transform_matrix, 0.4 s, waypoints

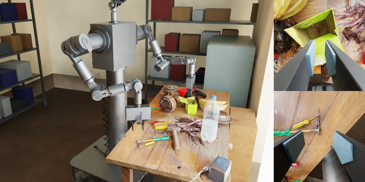R 301 -182 120, 0 0 -100, -77 -63 0, 55. L 416 464 165, -2 0 -100, 13 -99 0, 17. Base. Camera 995 -1390 879, -47 81 -34, 86 50 0
right matrix: 0.633 -0.774 -0.004 0.301 -0.774 -0.633 -0.002 -0.182 -0.001 0.004 -1.000 0.120; gripper: 0.055
left matrix: 0.991 0.130 -0.015 0.416 0.130 -0.992 -0.001 0.464 -0.015 -0.001 -1.000 0.165; gripper: 0.017
base: 0.000 0.000 0.000

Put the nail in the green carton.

right matrix: 0.646 -0.763 0.001 0.284 -0.763 -0.646 -0.010 -0.174 0.009 0.006 -1.000 0.075; gripper: 0.030
left matrix: 0.772 0.632 -0.069 0.391 0.629 -0.775 -0.066 0.368 -0.095 0.008 -0.995 0.175; gripper: 0.030
